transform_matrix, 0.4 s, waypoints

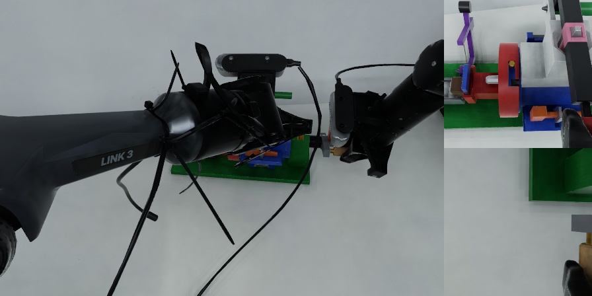R 421 -170 80, 28 30 -91, 96 -14 25, 15. L 406 -18 157, 70 -11 -70, -15 -99 1, 14. Camera -12 20 547, 69 4 -72, 0 -100 -5
right matrix: 0.056 0.958 0.281 0.421 0.941 -0.145 0.305 -0.170 0.332 0.248 -0.910 0.080; gripper: 0.015
left matrix: 0.695 -0.146 0.704 0.406 -0.099 -0.989 -0.108 -0.018 0.712 0.005 -0.702 0.157; gripper: 0.014

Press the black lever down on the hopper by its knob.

right matrix: 0.058 0.956 0.289 0.465 0.940 -0.150 0.306 -0.176 0.336 0.254 -0.907 0.100; gripper: 0.009
left gripper: 0.008
